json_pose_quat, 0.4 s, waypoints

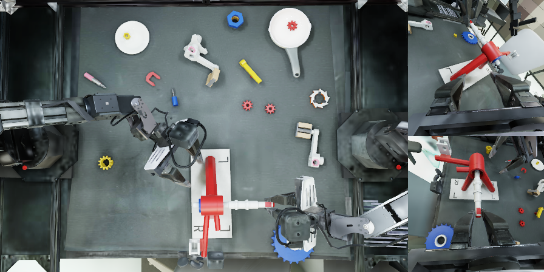R -143 -150 145, 6 71 -70, 99 3 11, 14. L -69 31 126, -66 -60 -45, -74 45 50, 61. Camera -21 -3 832, 6 1 -100, 0 -100 -1
{"right": {"position": [-0.143, -0.150, 0.145], "rotation": [0.239, -0.626, -0.678, -0.303], "gripper": 0.014}, "left": {"position": [-0.069, 0.031, 0.126], "rotation": [0.522, 0.525, -0.671, 0.039], "gripper": 0.061}}

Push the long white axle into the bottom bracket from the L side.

{"right": {"position": [-0.143, -0.138, 0.145], "rotation": [0.240, -0.626, -0.677, -0.302], "gripper": 0.000}, "left": {"rotation": [0.523, 0.525, -0.671, 0.038], "gripper": 0.062}}
